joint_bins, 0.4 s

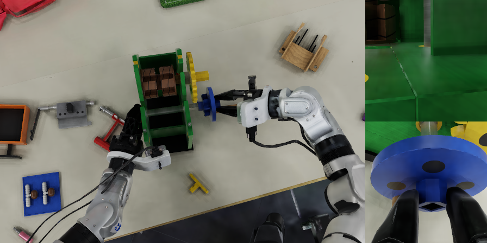R joints -48 -48 30 36 17 -30 56, 357 -107 70, 38 83 -42, 84 -11 54, 19. L joints -51 55 -67 -10 18 26 10, 376 62 71, 85 -47 -24, -24 6 -97, 32. Camera 149 32 835, 24 -7 -97, -27 -96 0

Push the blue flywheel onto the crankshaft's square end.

127 130 131 116 125 141 120 0 128 128 128 128 128 128 128 0
